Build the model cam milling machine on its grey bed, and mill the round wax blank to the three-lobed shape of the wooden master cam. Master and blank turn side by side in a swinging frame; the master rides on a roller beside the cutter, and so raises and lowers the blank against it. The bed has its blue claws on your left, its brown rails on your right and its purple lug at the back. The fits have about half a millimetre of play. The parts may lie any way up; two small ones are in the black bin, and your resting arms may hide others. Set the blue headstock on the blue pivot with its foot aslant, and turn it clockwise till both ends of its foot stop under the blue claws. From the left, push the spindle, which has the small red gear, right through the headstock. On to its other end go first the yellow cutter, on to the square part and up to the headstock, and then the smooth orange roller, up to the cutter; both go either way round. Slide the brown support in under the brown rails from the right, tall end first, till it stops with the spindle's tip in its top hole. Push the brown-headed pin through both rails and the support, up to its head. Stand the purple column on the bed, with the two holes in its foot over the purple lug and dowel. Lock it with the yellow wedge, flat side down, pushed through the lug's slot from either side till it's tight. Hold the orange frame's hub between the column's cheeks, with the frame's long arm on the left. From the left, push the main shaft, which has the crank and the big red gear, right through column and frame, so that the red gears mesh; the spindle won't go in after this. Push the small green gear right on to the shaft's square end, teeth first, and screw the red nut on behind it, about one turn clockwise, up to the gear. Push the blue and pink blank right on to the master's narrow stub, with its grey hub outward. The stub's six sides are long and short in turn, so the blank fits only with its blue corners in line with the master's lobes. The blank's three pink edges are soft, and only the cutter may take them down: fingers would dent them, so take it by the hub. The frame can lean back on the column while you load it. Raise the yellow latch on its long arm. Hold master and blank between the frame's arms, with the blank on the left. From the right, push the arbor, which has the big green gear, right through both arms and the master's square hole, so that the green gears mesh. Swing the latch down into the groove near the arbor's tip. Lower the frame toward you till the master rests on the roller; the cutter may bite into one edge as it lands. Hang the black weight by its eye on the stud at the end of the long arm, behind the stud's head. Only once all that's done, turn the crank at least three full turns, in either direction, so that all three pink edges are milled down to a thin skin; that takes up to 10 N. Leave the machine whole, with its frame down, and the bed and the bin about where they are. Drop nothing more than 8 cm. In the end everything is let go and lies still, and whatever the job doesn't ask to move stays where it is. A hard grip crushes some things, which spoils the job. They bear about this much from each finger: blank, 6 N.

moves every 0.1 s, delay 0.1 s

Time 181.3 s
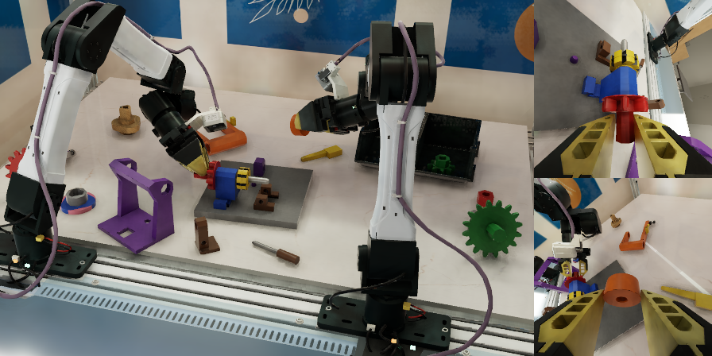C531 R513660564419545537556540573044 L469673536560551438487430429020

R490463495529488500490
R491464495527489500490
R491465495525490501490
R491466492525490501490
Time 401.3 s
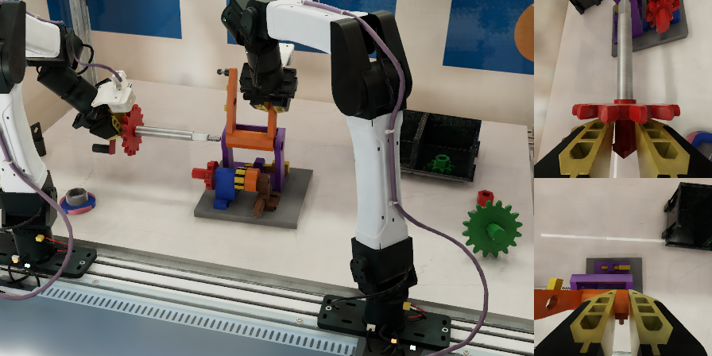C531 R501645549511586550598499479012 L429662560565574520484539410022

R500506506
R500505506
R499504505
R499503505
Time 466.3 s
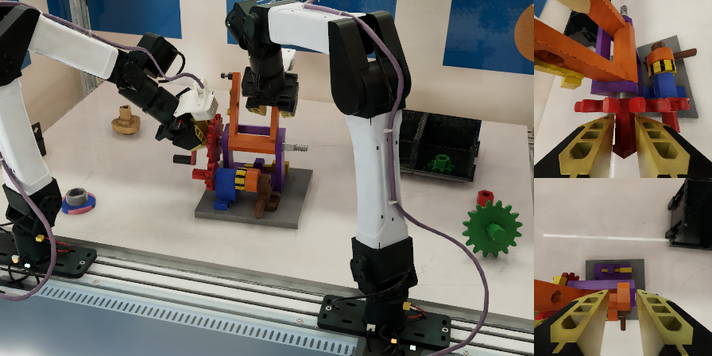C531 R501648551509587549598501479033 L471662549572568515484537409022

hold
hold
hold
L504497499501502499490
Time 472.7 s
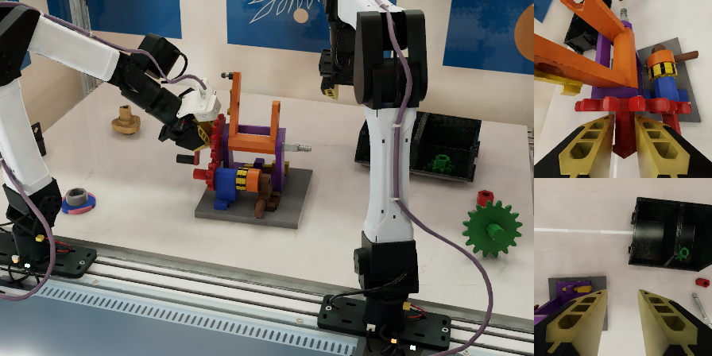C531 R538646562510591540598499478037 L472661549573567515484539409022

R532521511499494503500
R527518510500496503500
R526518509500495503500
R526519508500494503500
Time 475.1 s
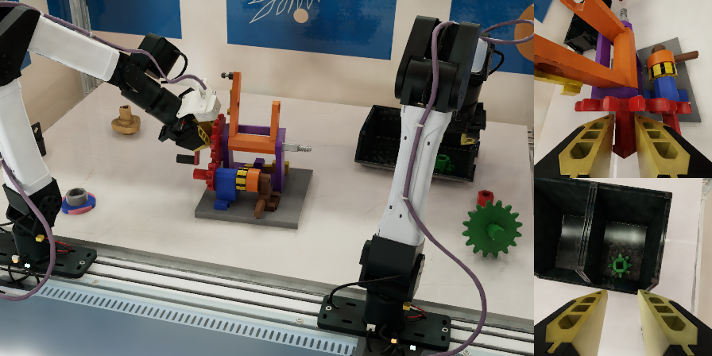C531 R590669559507589546599500484037 L472661549573567515484539409022

R498515508503497502500
R497515508503497501500
R497515510503498501500
R496517510503498501500
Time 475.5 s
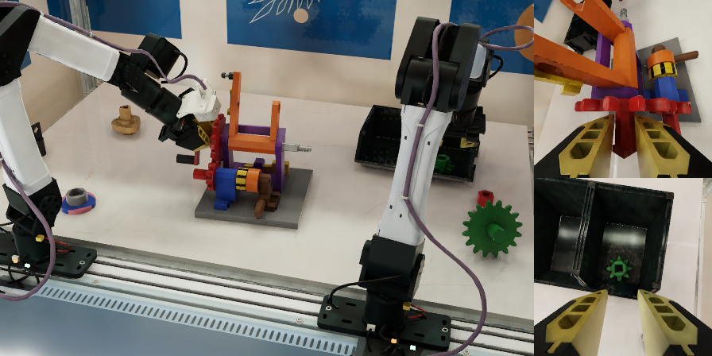C531 R591671560508588548599500484037 L472661549573567515484539409022

R496517510503499501500
R496516509
R496513507
R496511507
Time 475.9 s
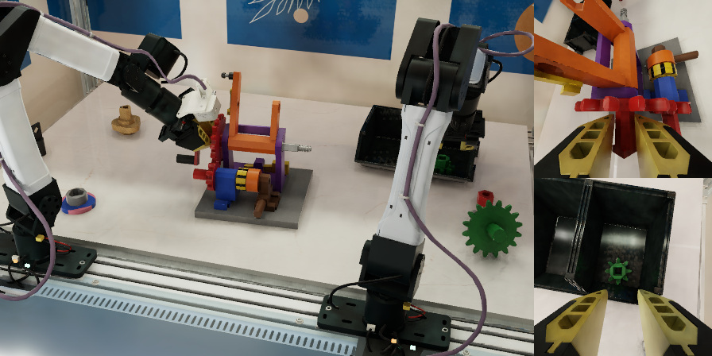C531 R591672561509587549599499484037 L472661549573567515484539409022

R495511505
R494511505
R494511504
R495510503
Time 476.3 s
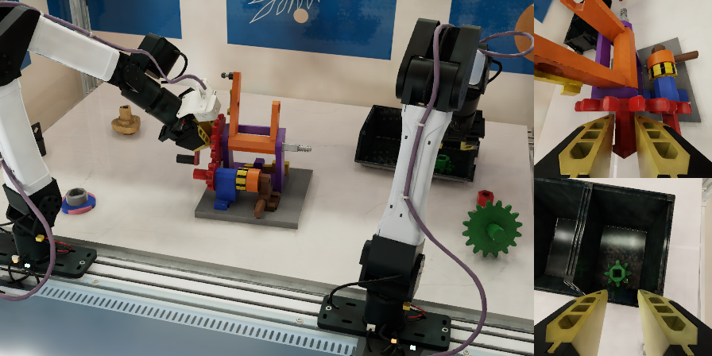C531 R591673562509586550599499484037 L472661549573567515484539409022

R496506502
R497502502
R498499502
R498499501
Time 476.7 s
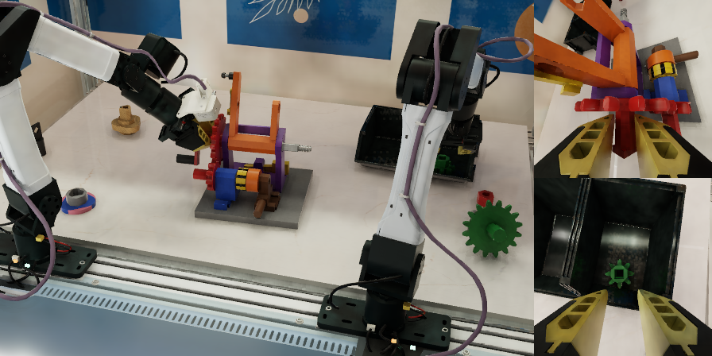C531 R590675563508587550599500484037 L472661549573567515484539409022

hold
hold
hold
hold
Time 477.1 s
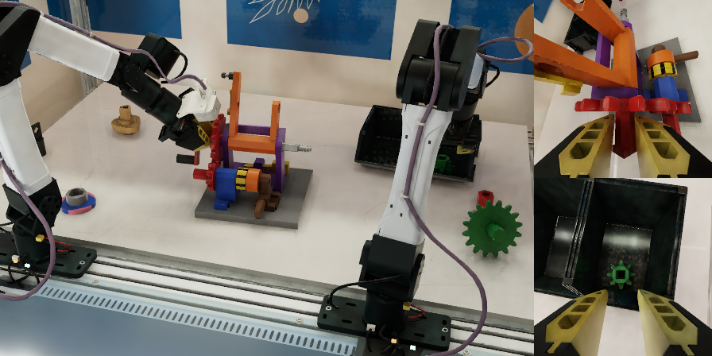C531 R590675563507586550599501484037 L472661549573567515484539409022

R500503502
R500507505
R499510507
R500512509499500499500
R501510510
R503507511
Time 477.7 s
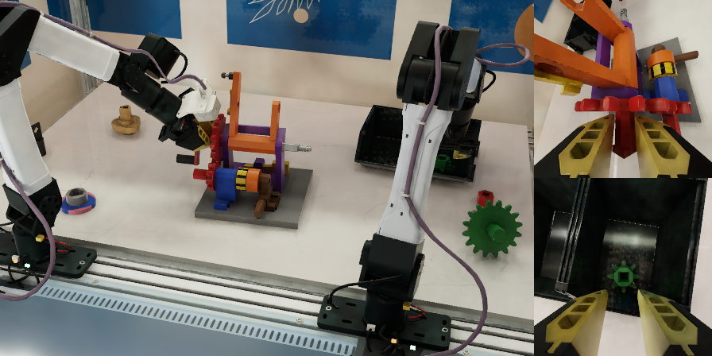C531 R588680564505588548599502485037 L472661549573567515484539409022

R506502509501501497500
R507496509502501497500
R508493508502501497500
R508493508502501497500
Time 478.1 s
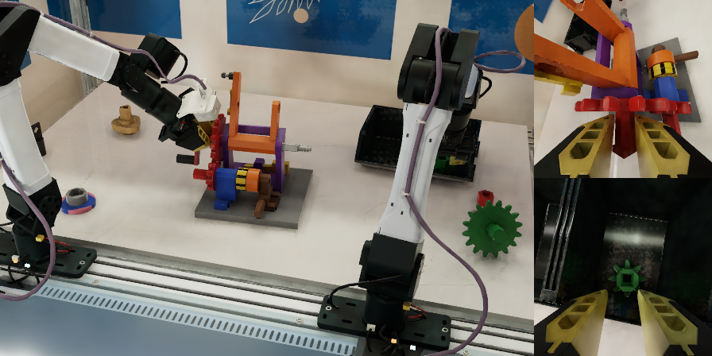C531 R588683565505588547599502486037 L472661549573567515484539409022

R508493508502501497500
R508493507502501497500
R508493508502501497500
R508493508502501497500
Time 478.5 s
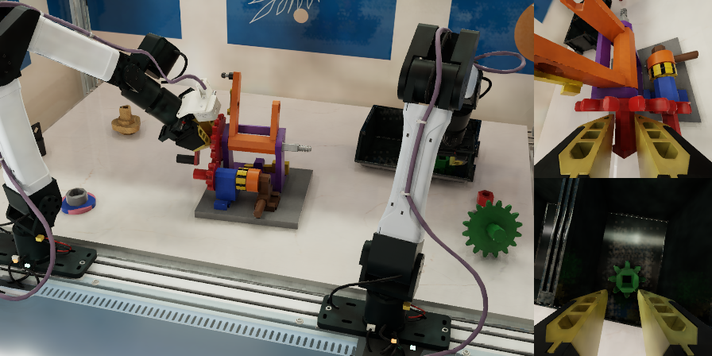C531 R588683565505588548599502486037 L472661549573567515484539409022

R507494506502501497500
R505498503501501497500
R504502501
R503504502
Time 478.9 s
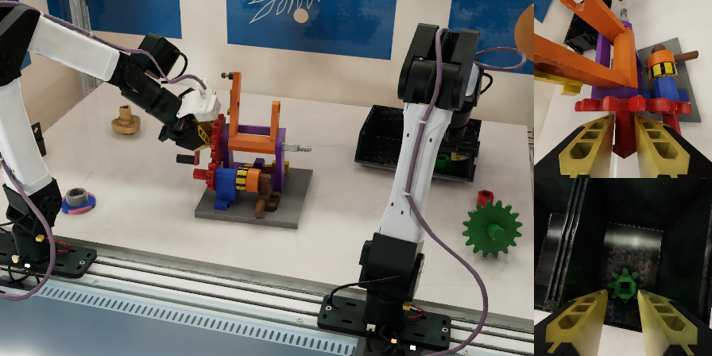C531 R589681567506586550599501486037 L472661549573567515484539409022

R502506502
R501508503
R501506504
R501504504
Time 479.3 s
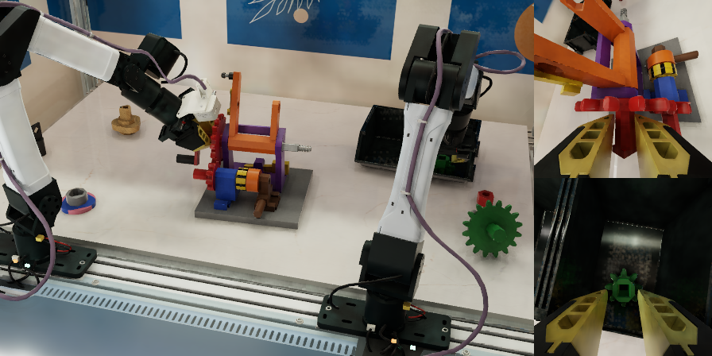C531 R589683568506587549599501486037 L472661549573567515484539409022

R501503504
R501502504
R501502503
R501501502
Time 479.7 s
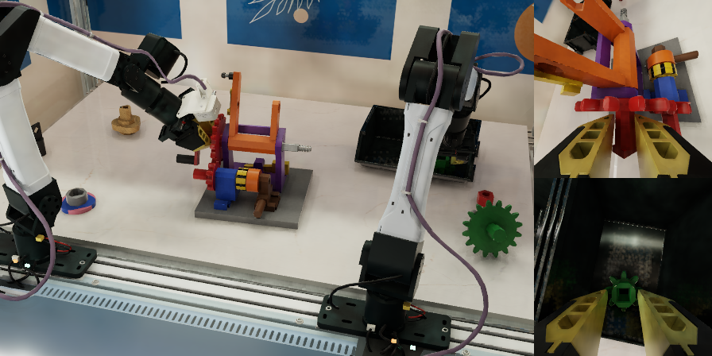C531 R589685569507587549599501486037 L472661549573567515484539409022

hold
hold
hold
hold
R499500499500500500463
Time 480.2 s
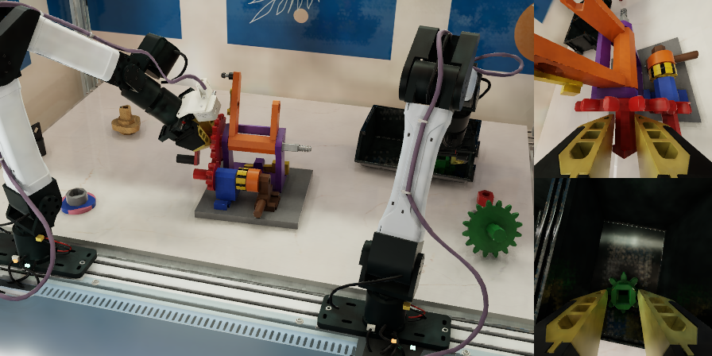C531 R590685569507587549599500485037 L472661549573567515484539409022

R498501496500499501463
R498501496500499501474
R498501496500500500474
R498485496500500500474
R499470496
R499468497
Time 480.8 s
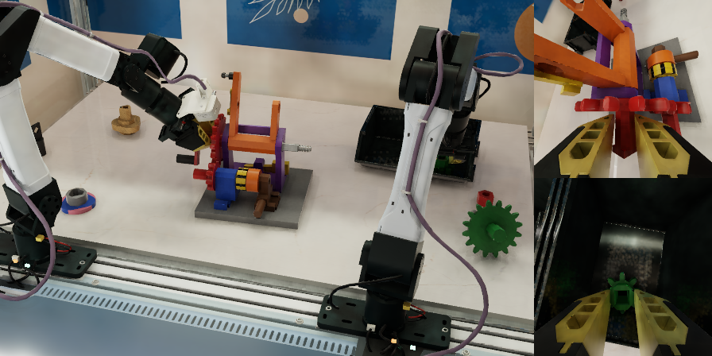C531 R590684569507587549599500485027 L472661549573567515484539409022

R500469499
R498476496
R497482493
R497484493
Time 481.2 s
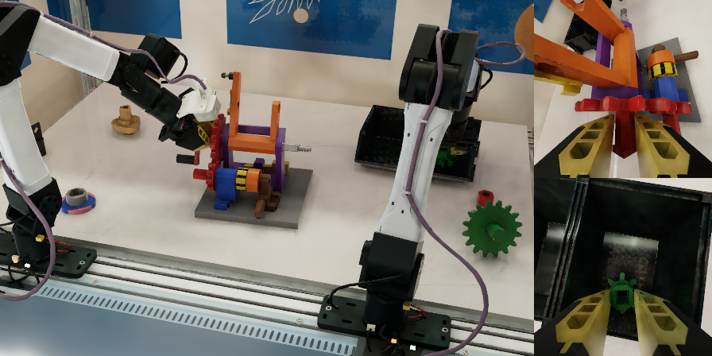C531 R590681571507587549599500485027 L472661549573567515484539409022

R498483494
R498483495
R498482495
R499482496
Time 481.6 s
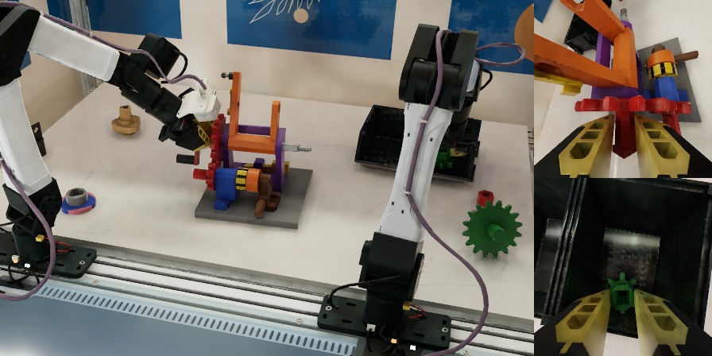C531 R590681569506588548599501485027 L472661549573567515484539409022

R500484498
R500490499
hold
R500503499
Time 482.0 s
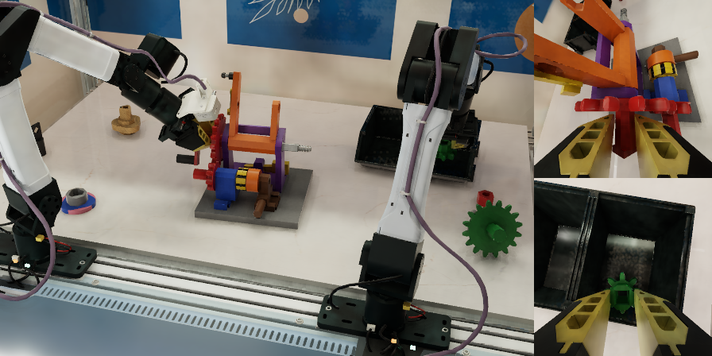C531 R590676569507586550599500485027 L472661549573567515484539409022

R500503499
R500503500
R501503500
R501503500
R500503500
R500503500
R500503500
R500503500
R500503500
R500503500
R500503500
R500503500
R500503500
R500502500
R500502500
R501502500 L500500500500500500490
R501502500
R500502500
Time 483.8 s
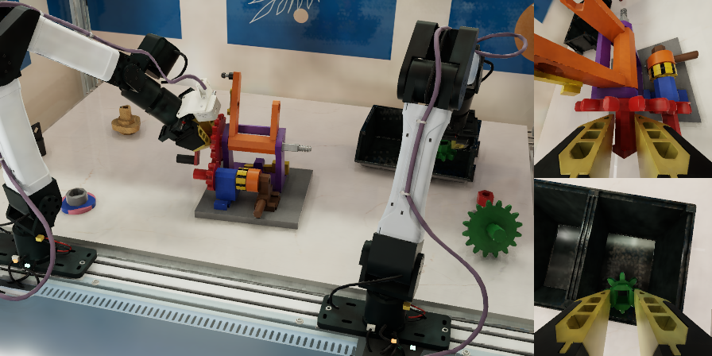C531 R590676569507586550599500485027 L472661549573567516484539409022

R500502500
R500502500
R500502500
R500502500
R500502500
R500502500
R500502500
R500502500
R500502500
hold
R499502500
R499502500
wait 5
R501482502501500499490
R502464504502500499490
R502441504
R501422503503500499490
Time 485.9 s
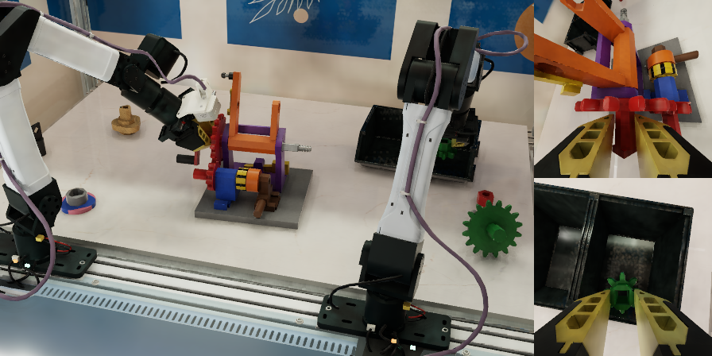C531 R590671571508586550599500485027 L472661549573566516484539409022

R490416494502501504490
R478419482500502510490
R468448475495505518490
R461472474493507523490
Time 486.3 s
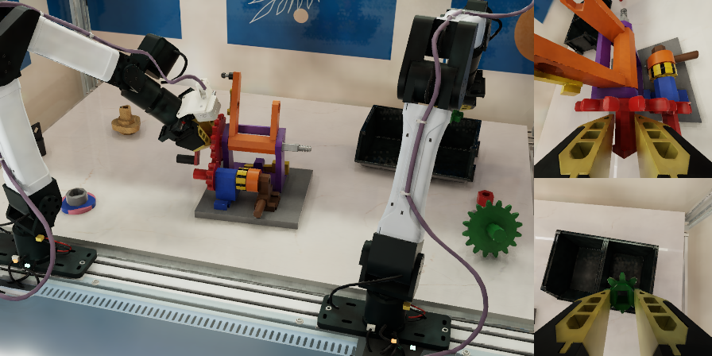C531 R590652572506585552598503483027 L472661549573566516484539409022

R458491475491508526490
R457498478491509526490
R458499481492510526490
R459501482491511526490
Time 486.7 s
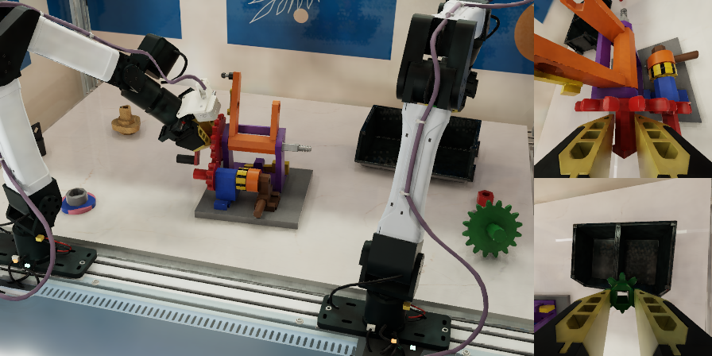C531 R581654567492589544594522473027 L472661549573566516484539409022

R459505481489511526490
R459507480488512526490
R459508479487512526490
R459509479485512527490
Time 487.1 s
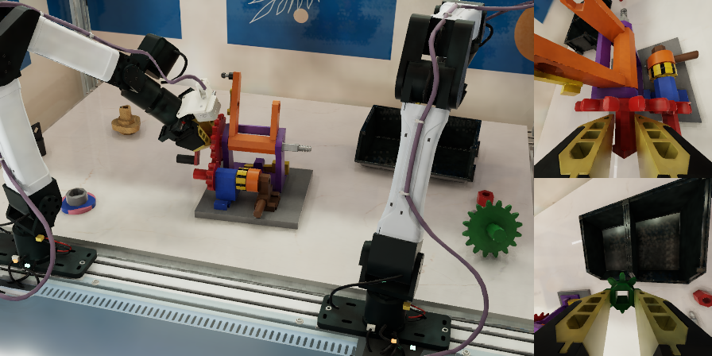C531 R574656564481590540585536461027 L472661549573566516484539409022

R460506479485512526490
R461506479484512526490
R460508478482513526490
R461508477481513526490
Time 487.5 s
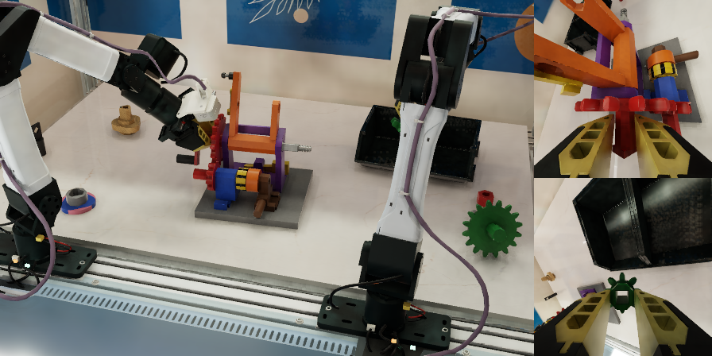C531 R566659561466588533570547446027 L472661549573566516484539409022

R461507477480513525490
R462504477480513525490
R462502477479513524490
R462501476478513524490
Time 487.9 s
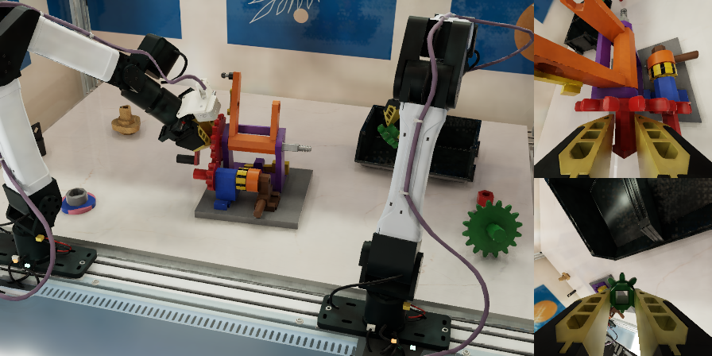C531 R559662558456586527555550433027 L472661549573566516484539409022

R463500476478513524490
R464499475477513524490
R465497475476513524490
R465496476475513523490
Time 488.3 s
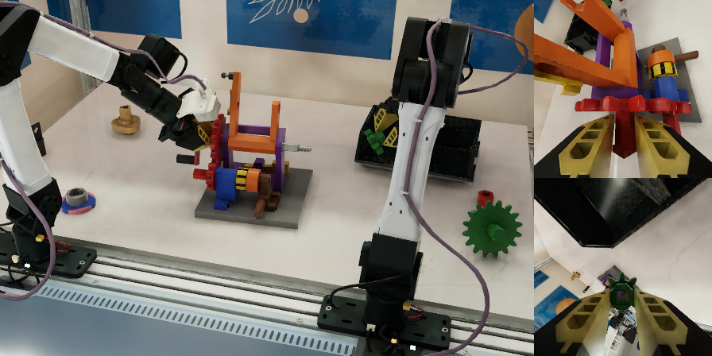C531 R553663554445581521538546420027 L472661549573566516484539409022

R465494476475513523490
R465493475474514523490
R466492475473514523490
R468491476473514522490
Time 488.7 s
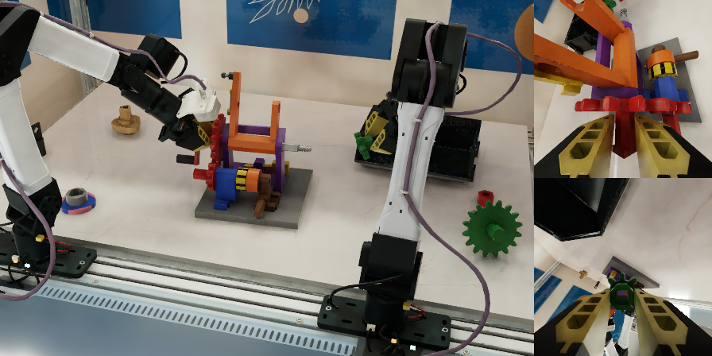C531 R546664551436575515521536409027 L472661549573566516484539409022

R469489477472513522490
R469488477472513522490
R469487478471513522490
R469486477470513522490
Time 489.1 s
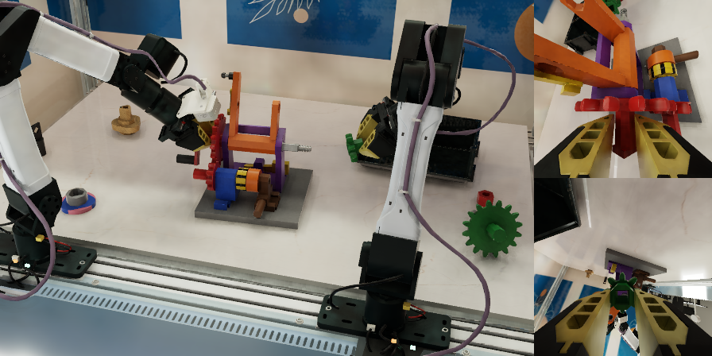C531 R540664547426567510504519402027 L472661549573566516484539409022

R469484479469513521490
R470484479469513521490
R470485479468513521490
R471487479466513521490
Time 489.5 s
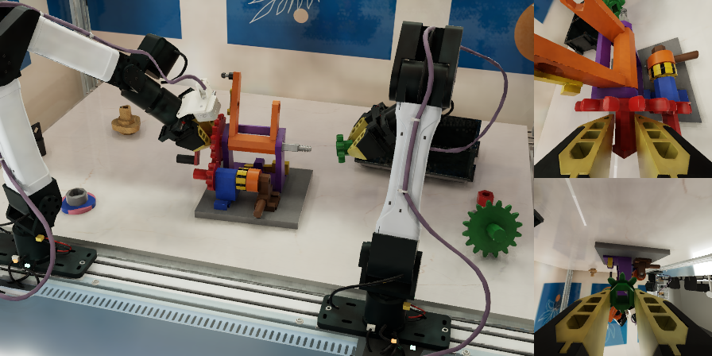C531 R535664544419559506492500400027 L472661549573566516484539409022

R474491479466512519490
R478492480468511517490
R482492481471509515490
R483488485477507513490
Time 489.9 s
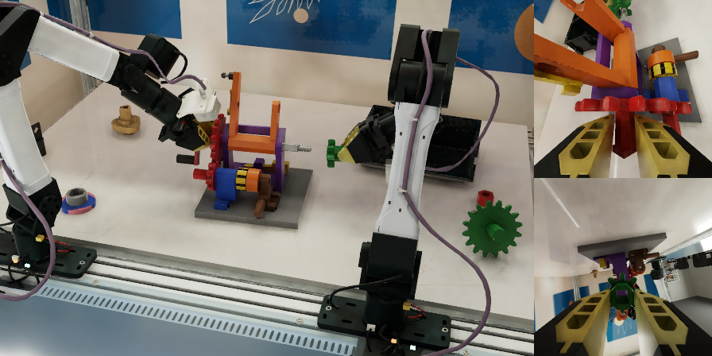C531 R531666541414551502484478404027 L472661549573566516484539409022

R482485489481505511490
R480483490484504509490
R480483491485504509490
R483483492486504508490
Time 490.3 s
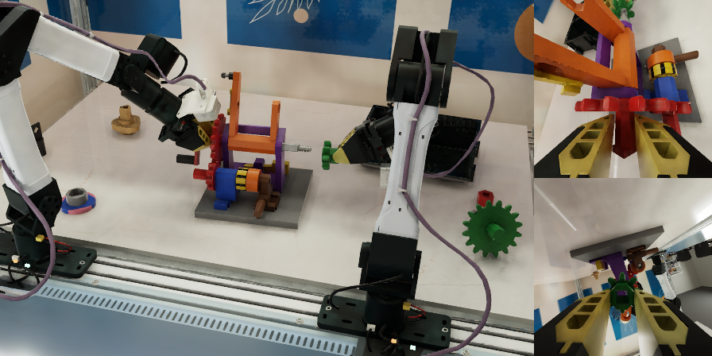C531 R528666541413549501483472406027 L472661549573566516484539409022

R487484492488504508490
R490484493490503507490
R491484492491503507490
R491485492492503507490
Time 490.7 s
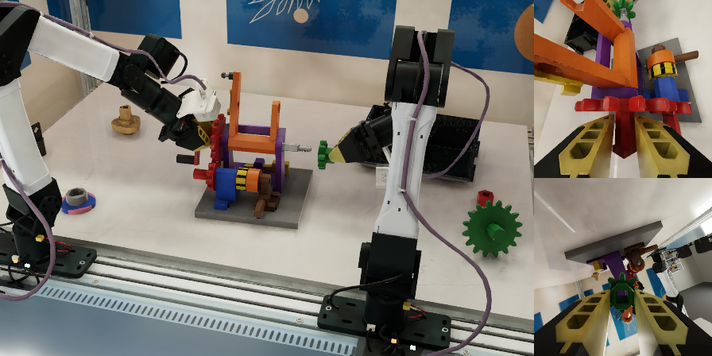C531 R527666541413549500482468407027 L472661549573566516484539409022

R491485492492502507490
R492486492492502506490
R493487492493501505490
R496489493494501503490
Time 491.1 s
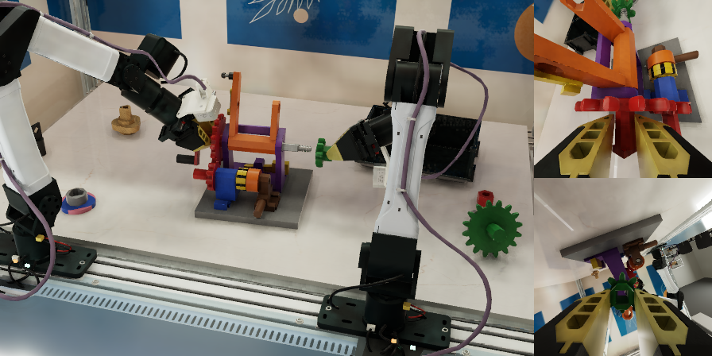C531 R526664541411545500482465408027 L472661549573566516484539409022

R498492494495500502490
R499494495
R500496497
R500497500
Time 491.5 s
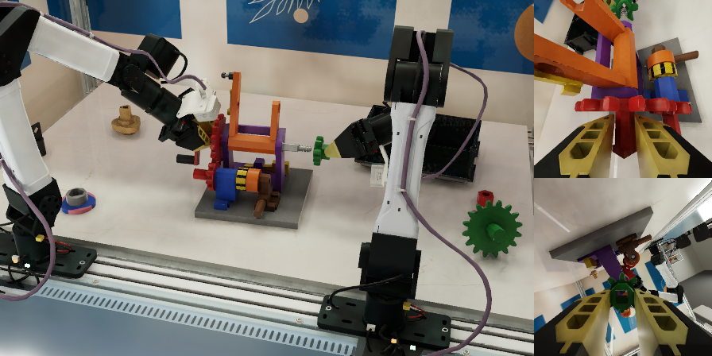C531 R525663539410543498483459410027 L472661549573566516484539409022

R501498501
R501499502
R501499502
R501499502
R501499502
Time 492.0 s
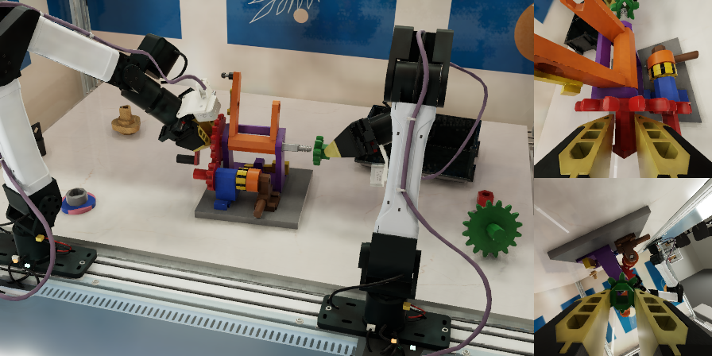C531 R525662539409542498483458411027 L472661549573566516484539409022

hold
hold
hold
hold
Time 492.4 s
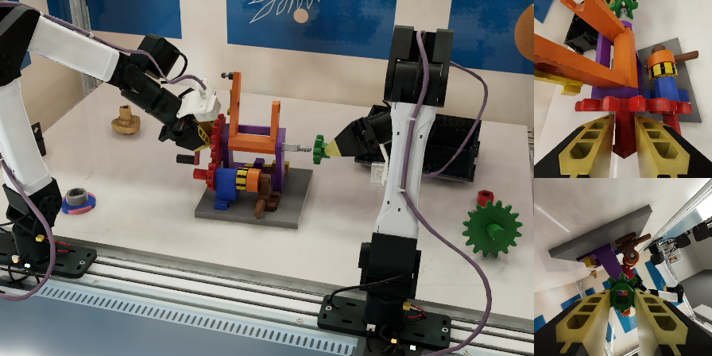C531 R525662539410543498483459410027 L472661549573566516484539409022

R499500500
R497500500501499498490
R496500500
R497500501
hold
R500502502
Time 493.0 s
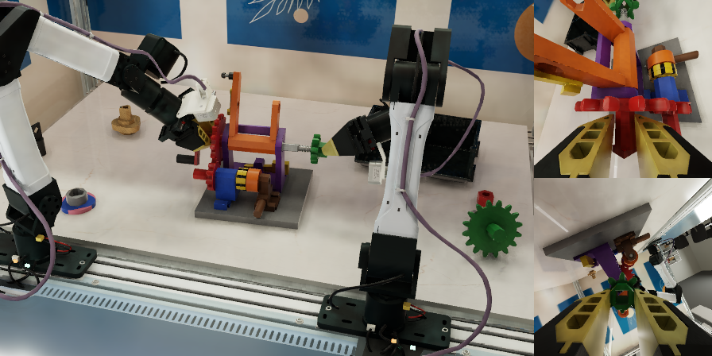C531 R523661539410543497484460410027 L472661549573566516484539409022

R501502502
R501502502
R501502501
hold
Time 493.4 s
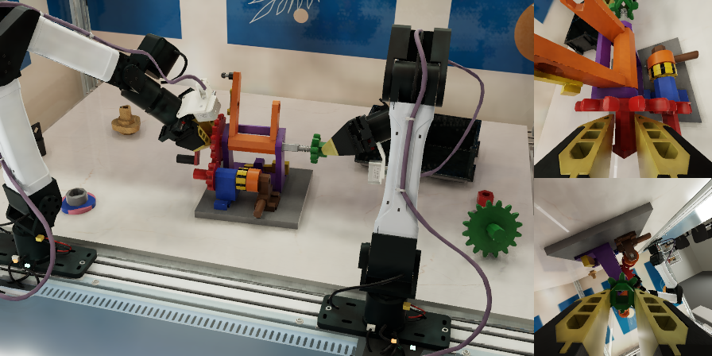C531 R523662539410543498483460410027 L472661549573566516484539409022

R500502499
R500502498
R500502498
R500502498
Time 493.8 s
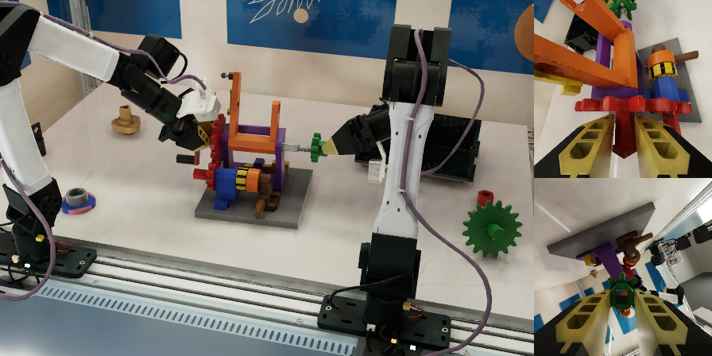C531 R523661540410544498483461410027 L472661549573566516484539409022

R500502498
R500502498
R499502498
hold
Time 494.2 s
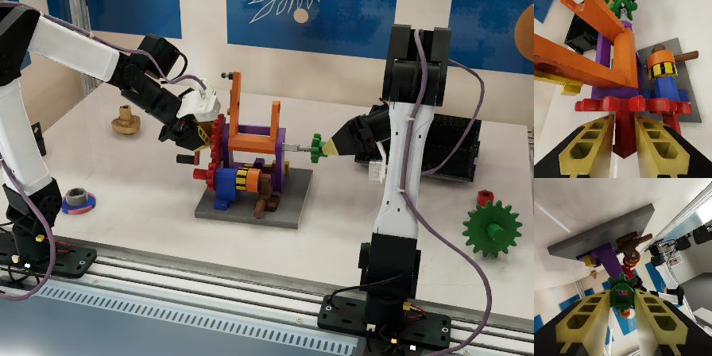C531 R523662539410544498483461410027 L472661549573566516484539409022

hold
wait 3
R499500500
hold
R498500500
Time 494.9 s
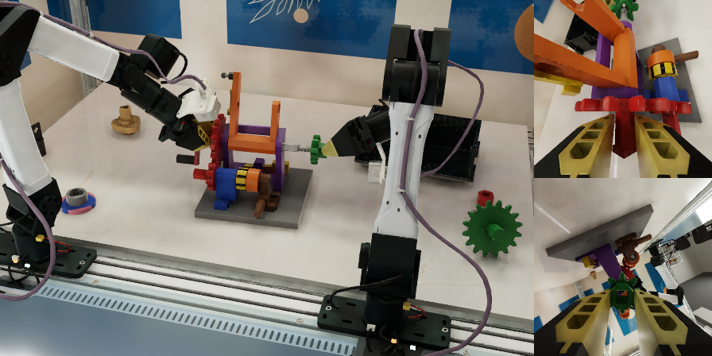C531 R523662539410544498483460410027 L472661549573566516484539409022

hold
R498499501
R498499501
R498499501
